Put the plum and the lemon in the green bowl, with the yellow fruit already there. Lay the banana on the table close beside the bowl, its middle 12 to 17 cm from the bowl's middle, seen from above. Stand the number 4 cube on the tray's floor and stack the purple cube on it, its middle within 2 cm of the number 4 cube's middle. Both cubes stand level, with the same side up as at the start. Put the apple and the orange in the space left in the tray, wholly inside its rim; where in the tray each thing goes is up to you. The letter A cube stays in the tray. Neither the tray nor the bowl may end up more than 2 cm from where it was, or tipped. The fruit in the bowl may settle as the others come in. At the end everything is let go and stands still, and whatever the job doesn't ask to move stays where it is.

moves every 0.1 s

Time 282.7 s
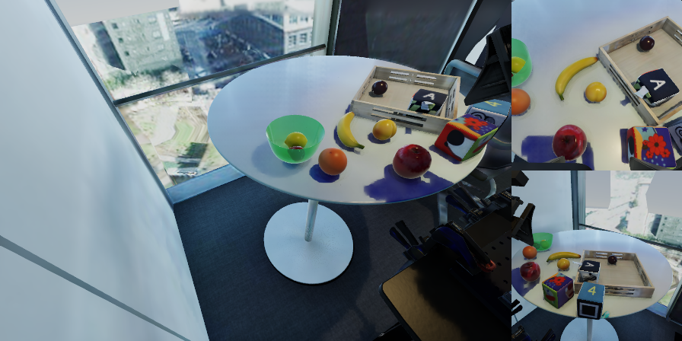C545 R602563353469570564590499544073

R500498510
R501497521
R501495544501500500500
R503500561501500500500
R502507577503499501500
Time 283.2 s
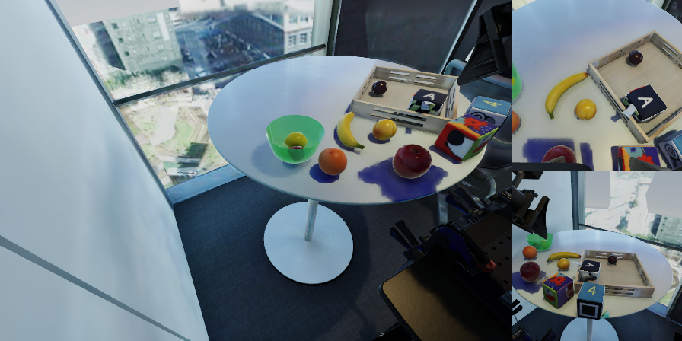C545 R604558367471567568592499540073

R502510584506498503500
R501516589510497504500
R501520592512497505500
R501531590514498506500
R500540588515498506500
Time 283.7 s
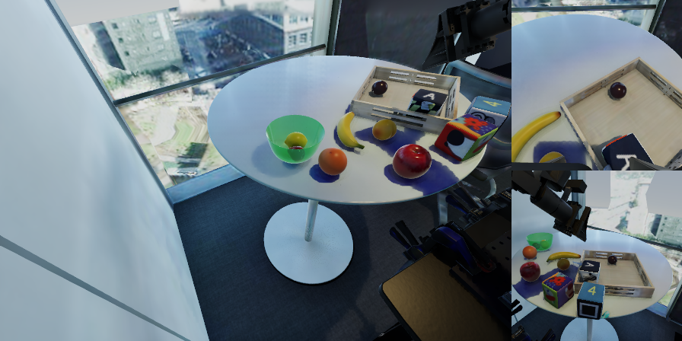C545 R607566401470558576593500536073

R500550583515498506500
R499558579515498506500
R498561572513498505500
R497560566511498504500
R495546553508498503500
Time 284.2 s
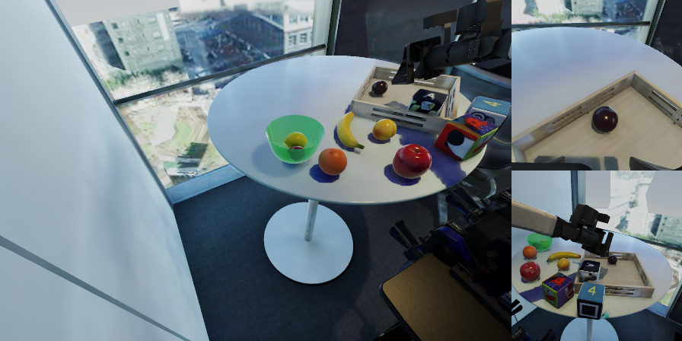C545 R607587426469546583594500535073

R495529545507498503500
R496513533506498503500
R497508525504498502500
R499511515
R501519507
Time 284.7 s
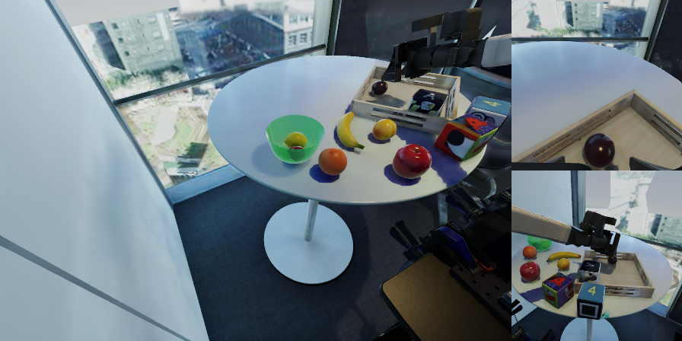C545 R605589439467537587593498536073

R502526501496499501500
R502528500495499500500
R502528500495499500500
R502529499494499500500
R502526499495499500500
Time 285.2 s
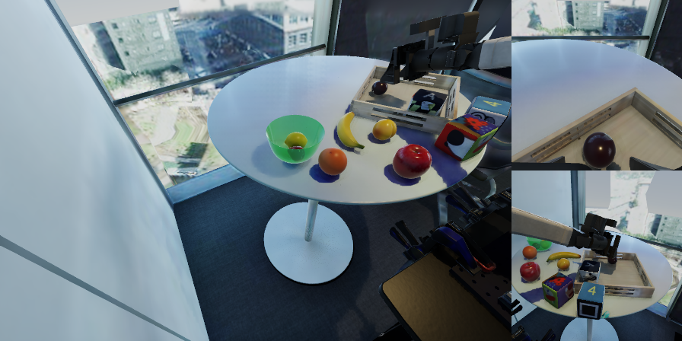C545 R605593440467539586593499536073

R502518499496499500500
R501507498
R499500498
R499500498
R499500498
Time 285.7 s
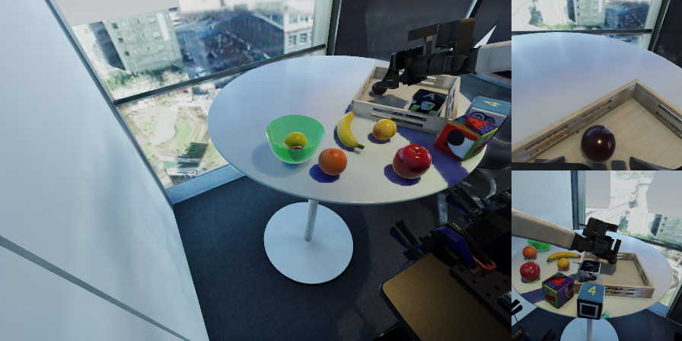C545 R606596440466540585593500537073

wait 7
R498501504
R496503509
R494504514
R493507518
R494513516
R494516514
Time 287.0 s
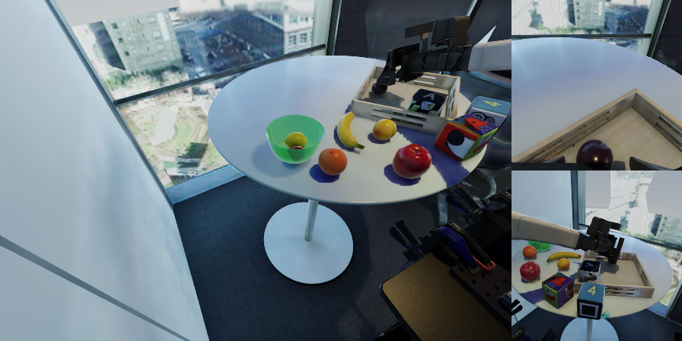C545 R605596445466539586593500537073

R495518512
R495518511
R495519509
R495521508
R494521507
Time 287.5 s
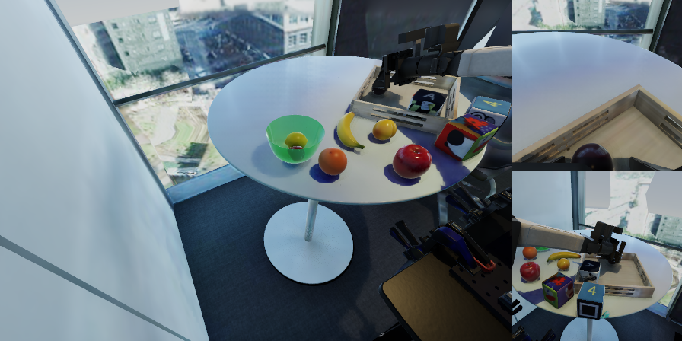C545 R604601449466540585593500537073

R494520508
R494513506
R495507505
R495502504
R495501504
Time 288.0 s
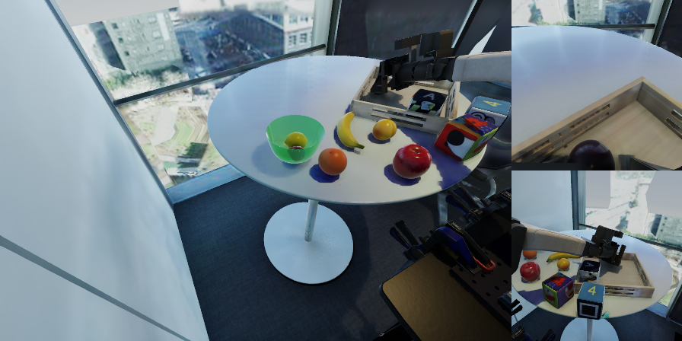C545 R604605450466542584593500537073

R495501504
R495502503
R496502502501501500495
R498504501501501500495
R500503502501501500489
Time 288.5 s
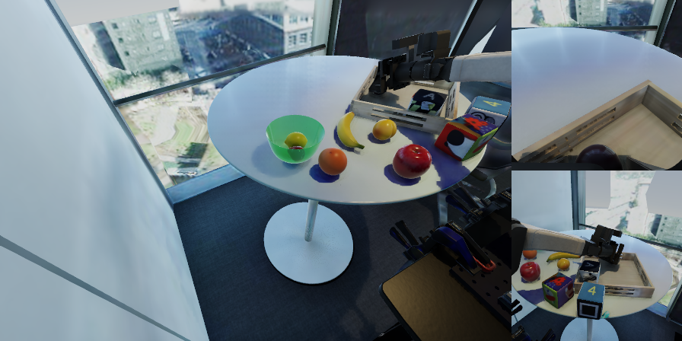C545 R602605450465541584592501538065

R503503502501501500489
R504501502501501500489
R503499502501501500489
R503498502501501500489
R502498502501501500489
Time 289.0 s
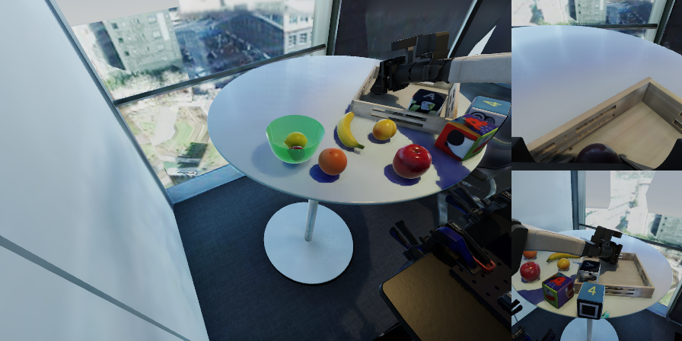C545 R602606450466541584593501538049

R502498502501501500495
R501498501501500500495
R500487501501500500495
R500476500501500500505
R498465498501499500500
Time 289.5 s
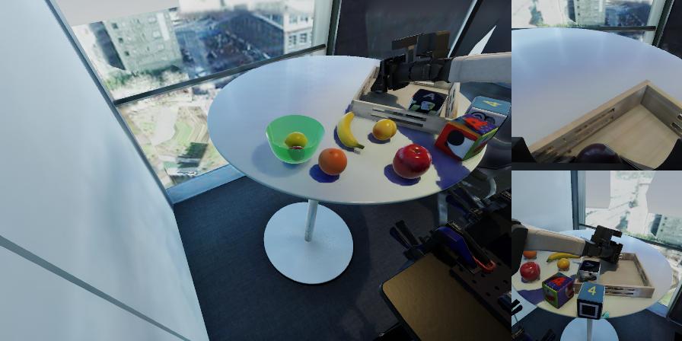C545 R602605450466540585593500537048

R497456496500498500500
R498464494
R499474492
R500485491497498499500
R500488490497498499500
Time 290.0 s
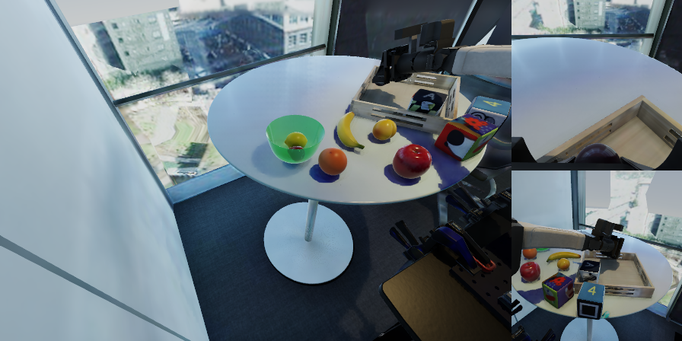C545 R602598452466539586593500537048

R499485491
R499484492
R500484493
R500482495
R499480497
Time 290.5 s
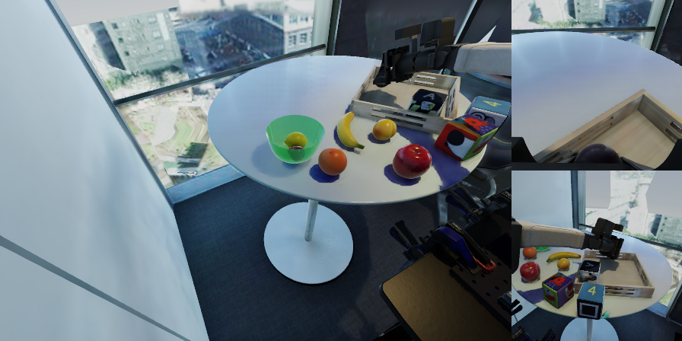C545 R602597450466542584593501537048

R498484499
R499492500
R499502500
R498507500
R498507500
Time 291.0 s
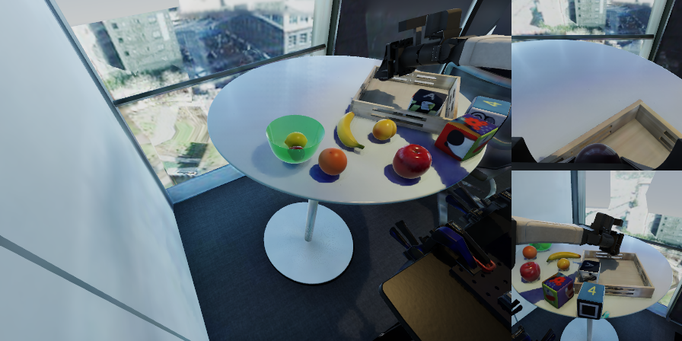C545 R602593450465540585593500538048

R499507500
R500507501
R500506501
R500506501
R500506501
R500506501
R500506501
R500506501
R500506501
R500505501
R500505501
R491494494
R483482487
R466470471498496499500
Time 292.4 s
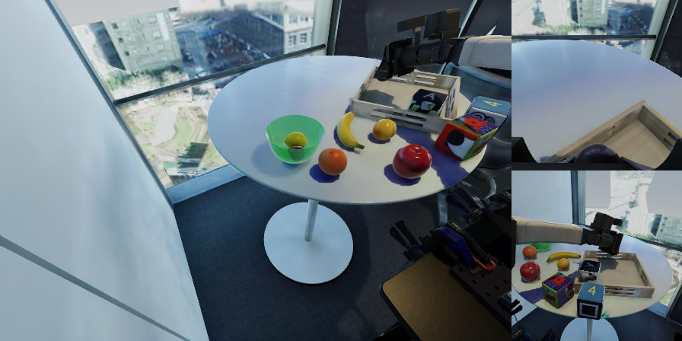C545 R600593449464540584592500540048

R449458455498493499500
R437450441498490498500
R432443437500487498500
R434447436501486497500
R440461436499485496500
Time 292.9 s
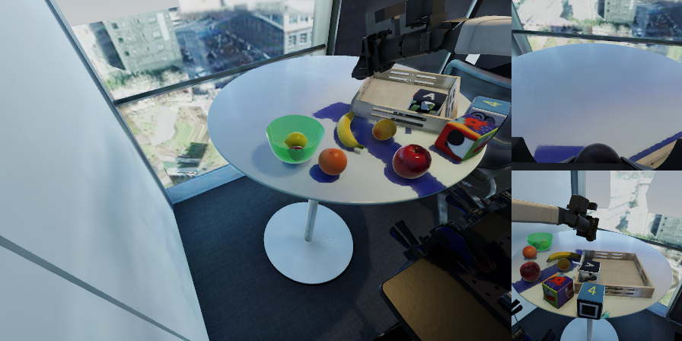C545 R570580428448542574582499557048

R444478435496484495500
R444489434494483494500
R442496432493481493500
R440496430494480493500
R437494430495479495500
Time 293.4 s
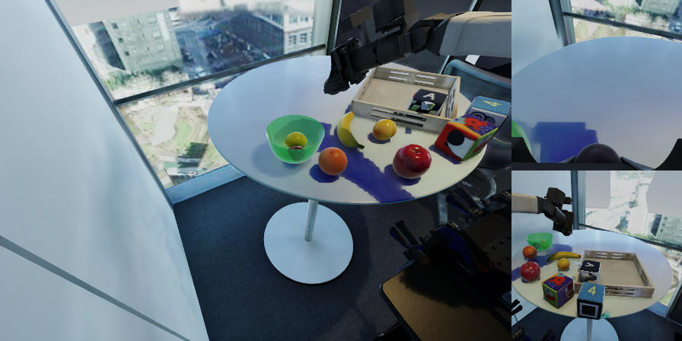C545 R546580407436550559567499574048

R436490434497480496500
R436495441498482498500
R436509446498484498500
R447535459496487496500
R458553469494490493500
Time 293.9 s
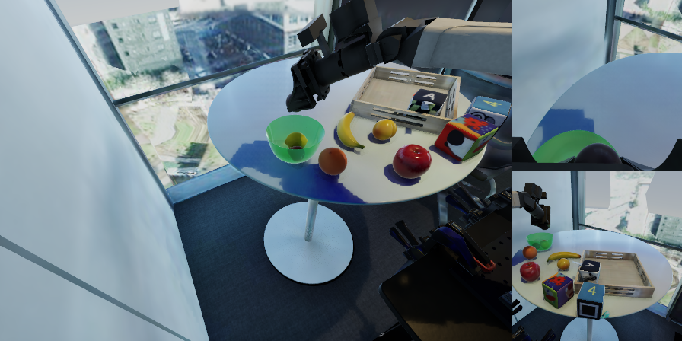C545 R515580382423552538544498590048

R475554485495494494500
R486544496497497496500
R494526504
R494515507
R495507507502501502500
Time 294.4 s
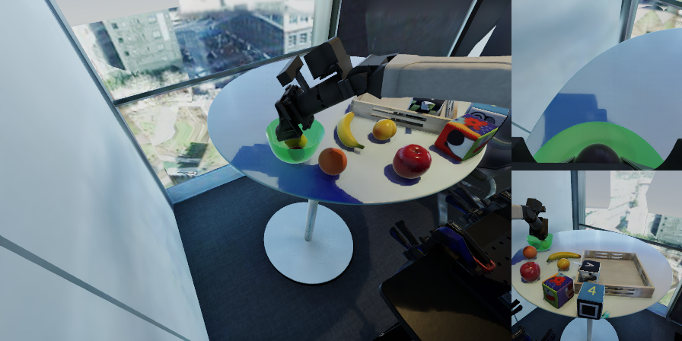C545 R509596378425558532540501592048

R495503506502501502500
R497501505
R497501505
R497501505502501502514
R497501505502501502511
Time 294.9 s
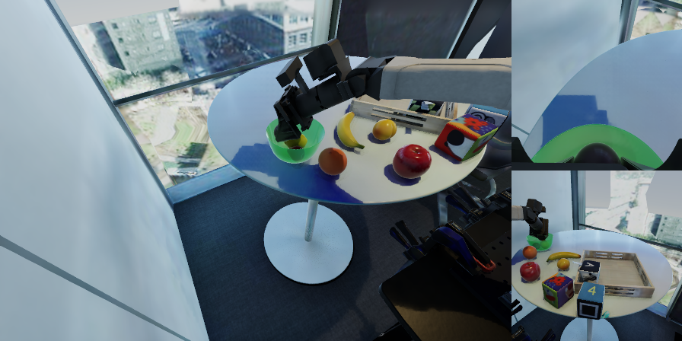C545 R509596378425557532540501592057

R498501504501501501507
R500503502
R501504501
R501503501
hold
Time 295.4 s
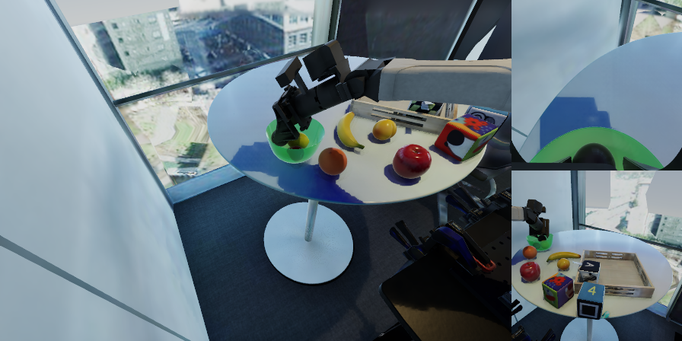C545 R508596379424557533540500592058

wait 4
R507486498
R514473495500501501500
R525459488498503497500
R536445481497506494500
R550438470495511490515
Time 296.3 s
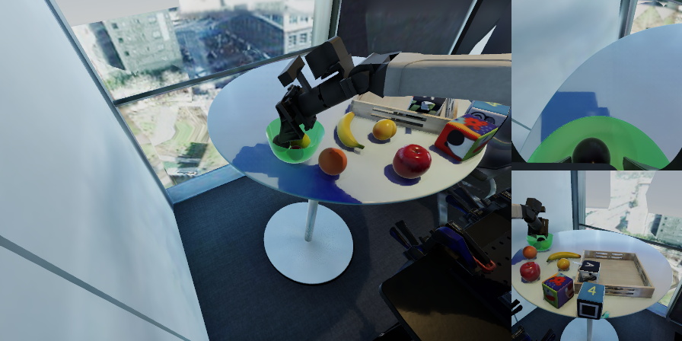C545 R512594376428561532541501591062

R561439460493515487515
R571459449490518484507
R576484443487519480500
R569509443487516481500
R560522448488513483500
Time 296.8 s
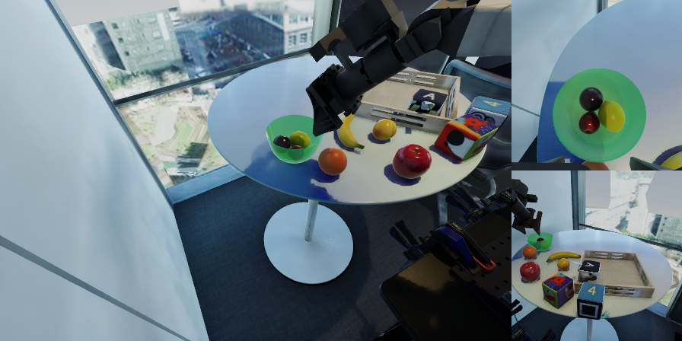C545 R534583362445574538558501581074

R547521460492509488500
R535511473496506493500
R523499483499504498500
R514492487
R507485492503501504500
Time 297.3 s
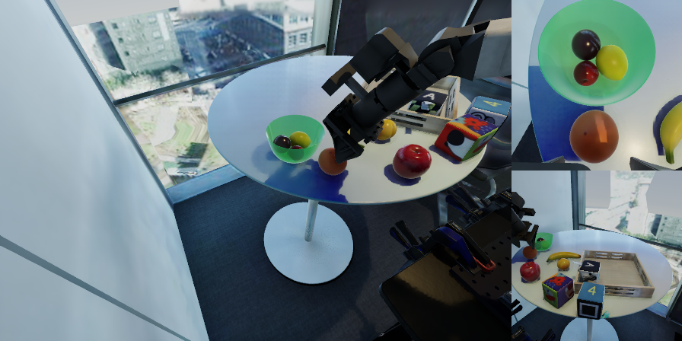C545 R546594353457584534563500578074

R503482495504501504500
R501479497504500505500
R501479497504500504500
R502480496503500504500
R503481495503500503500
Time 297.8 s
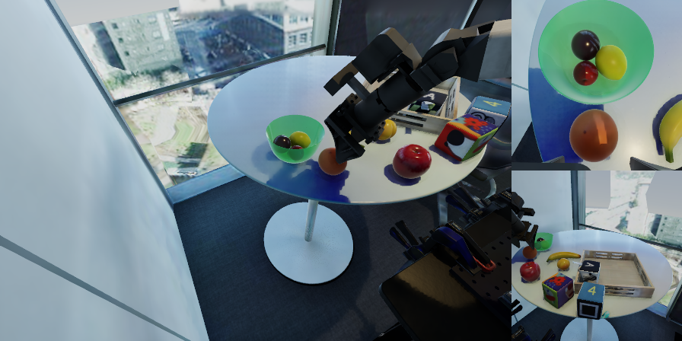C545 R546593353456583536563500577074

R502482496503500503500
R500488497502500502500
R500496498
R501504499
R501506499
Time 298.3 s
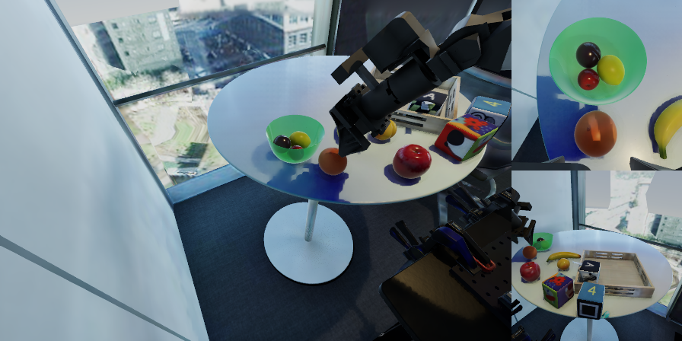C545 R546588352453580538563500577074

R501506500
R501505500
R501505499
R501504500
R501504500
R500503500
R500503500
R500503500
R500503500
R500503500
R500503500
R500503500
R500503500
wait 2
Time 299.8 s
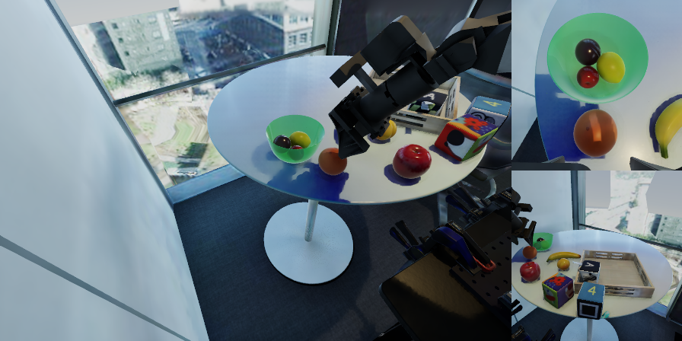C545 R546589352454581538563500577074

hold
hold
R494508504
R488517508
R485523510
R483521511
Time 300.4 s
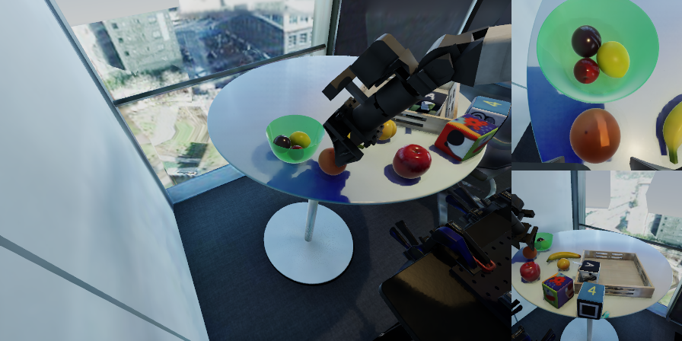C545 R545597353458584535563500577074

R483512511503500505500
R485506510504500506500
R487507508504500505500
R489512506503500503500
R492511504502500502500
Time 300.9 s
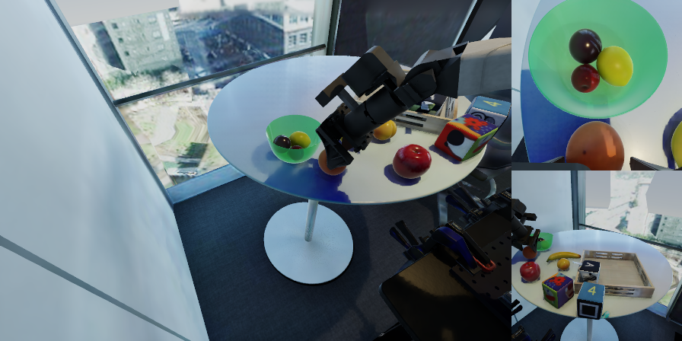C545 R542601355456582536563500577074

R494508503
R495503503
R495500503502500503500
R496500503502500502500
R496501502
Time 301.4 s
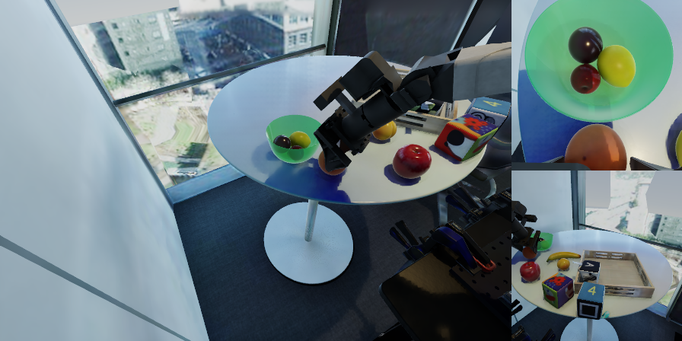C545 R541602355455582537563500577074

R497500501501500502495
R498500501501500501495
R499500500500500501489
R500500500500500500489
R500499500500500500489
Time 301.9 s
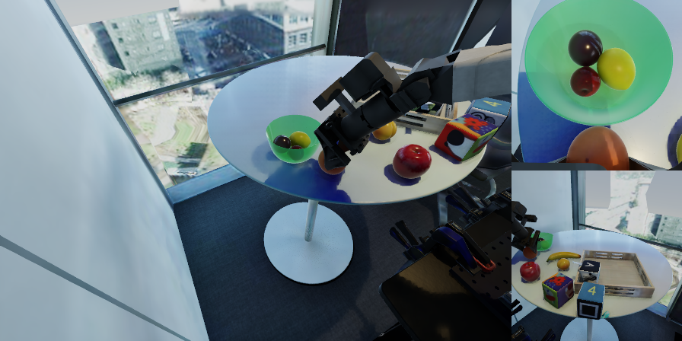C545 R541603356454581538564500577065

R500499499500500500490
R500499499500500500491
R500500500500500500495
R500499500500500500495
R507488496500500500495
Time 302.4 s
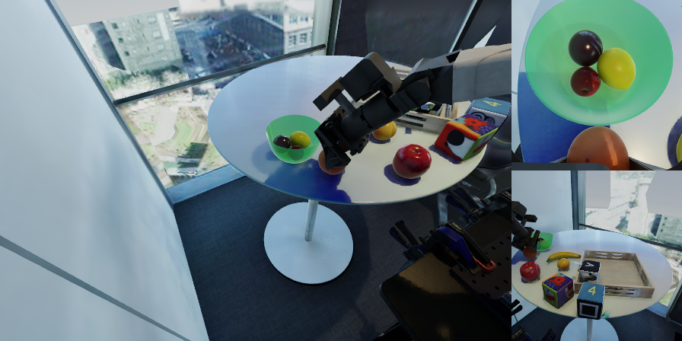C545 R541603356454581538564500577062

R514477493500500500505
R523467496501501501500
R531456501502503501500
R525459502502502502500
R519467504
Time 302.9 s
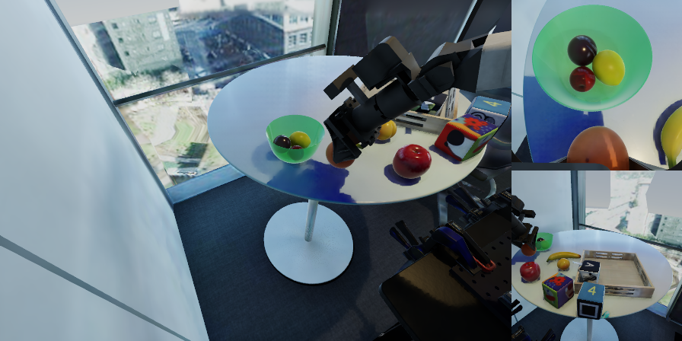C545 R544596355454580539565500576063

R514480501
R511487498
R510487498
R510487498
R508486499
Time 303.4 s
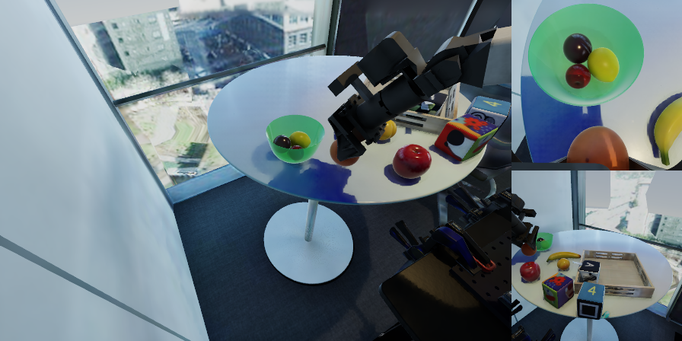C545 R547595355455580539565500576063

R505486501
R502489501
R499494501
R497498501
R497499501
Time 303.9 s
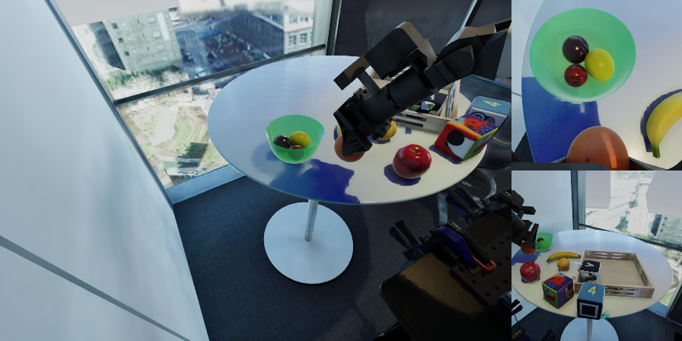C545 R549592355455580540565499576063

R497498501
R497498501
R497499501
R498500501
R498501500
hold
hold
R499502500
R499502500
R499502500
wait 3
R509493507
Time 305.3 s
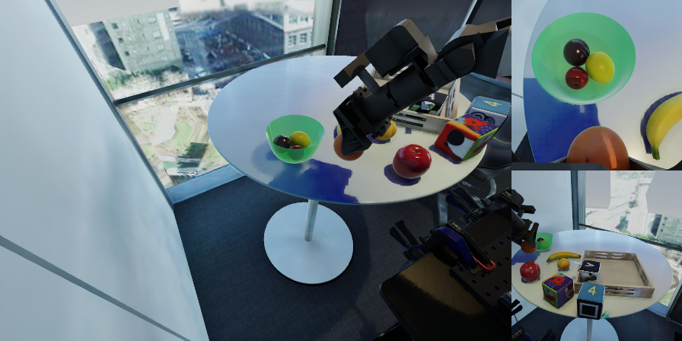C545 R548591355454579540565499576063

R519484515
R536474532502504500500
R550467544504508501500
R559470553506511502500
R561473556507512502500
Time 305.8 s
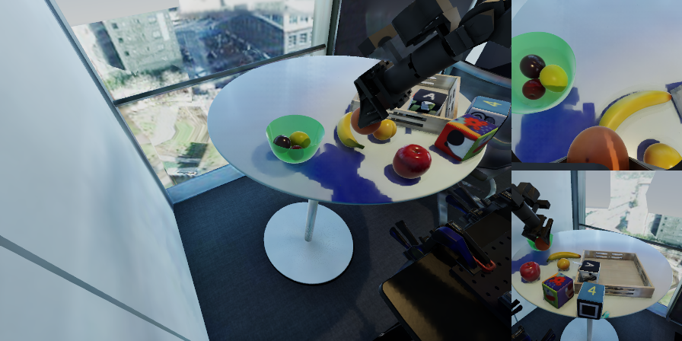C545 R564583373457577548573498568063

R557478558509513504500
R551481561511514505500
R546488565512515506500
R543491573514516507500
R540498580515517507500
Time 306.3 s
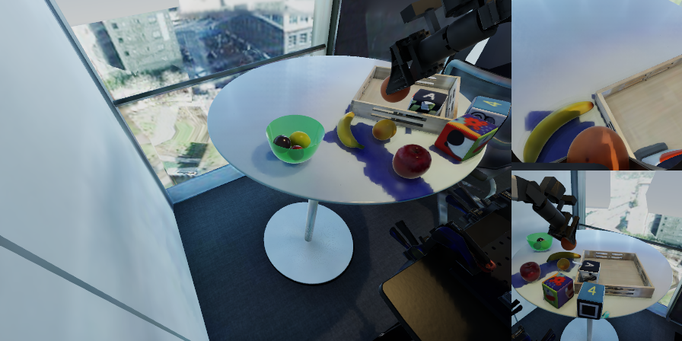C545 R588577397467568566587496549063

R540507582514518507500
R539514582513518507500
R539515582514519508500
R537517581514519507500
R536518577513518507500
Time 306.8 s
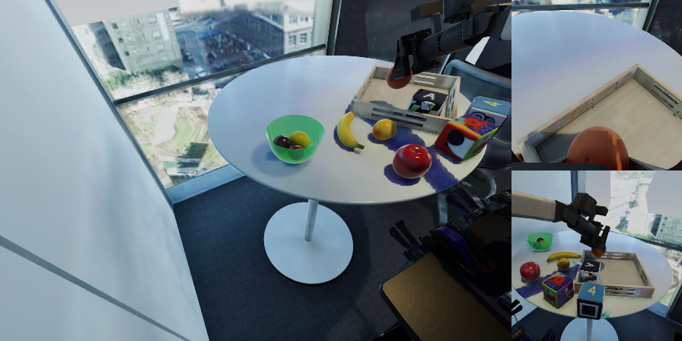C545 R604584427477556579596498530063

R529520568511515506500
R524523558510514505500
R517524544507511503500
R511525535506509502500
R507523526504507502500
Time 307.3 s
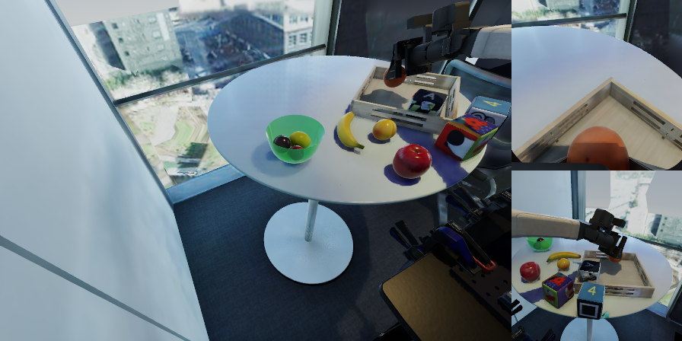C545 R611594445483549585598500520063

R507521521504506501500
R507519518503506501500
R507517516503506501500
R507513513503506501500
R508510510502506501500
